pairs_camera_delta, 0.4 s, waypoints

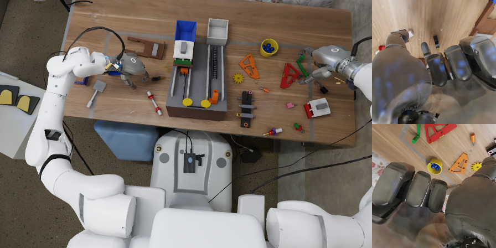R 443 -201 845, 0 20 98, -7 98 -20, 95, tips -76 -108 235, -75 -223 234, -29 -143 139, -8 -144 134, 11 -149 126. L -208 -176 996, -15 30 94, 69 -65 32, 29, tips -63 148 220, -64 188 222, -33 153 124, -12 156 120, 8 161 112. Camera 1037, 0 -20 -98

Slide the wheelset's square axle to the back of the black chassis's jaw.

R: position x=+0 y=+0 z=+0 rotation rx=+0.0 ry=+0.0 rz=+0.0 | L: position x=+41 y=+25 z=+47 rotation rx=-3.1 ry=+1.1 rz=+13.6 grip=-5 thumb thumb_x=+1 thumb_y=+2 thumb_z=-1 index index_x=+1 index_y=-2 index_z=+0
